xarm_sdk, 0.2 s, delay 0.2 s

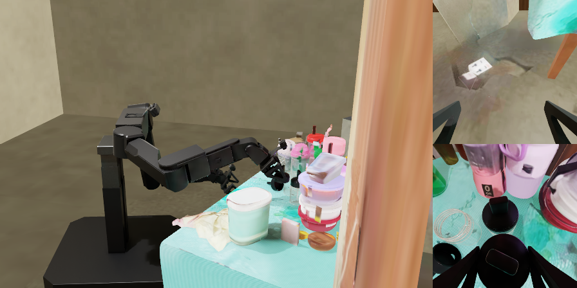R 723 -413 121, 73 -4 -68, -6 -100 -1, 56. L 616 261 -244, 86 8 -50, 0 -99 -15, 99. Base. Camera 399 -2004 832, 4 94 -34, 100 -4 0
right.set_servo_cartesian([723.3, -413.2, 120.5, -179.4, -47.3, -3.8])
right.set_gripper_position(478)
left.set_servo_cartesian([616.3, 260.9, -244.2, -163.4, -58.5, -14.3])
left.set_gripper_position(845)
base.move(0.0, 0.0, 0.0)

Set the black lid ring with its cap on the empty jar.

right.set_servo_cartesian([725.2, -388.0, 129.1, -179.7, -47.3, -16.7])
right.set_gripper_position(388)
left.set_servo_cartesian([616.2, 260.9, -244.3, -163.4, -58.5, -14.3])
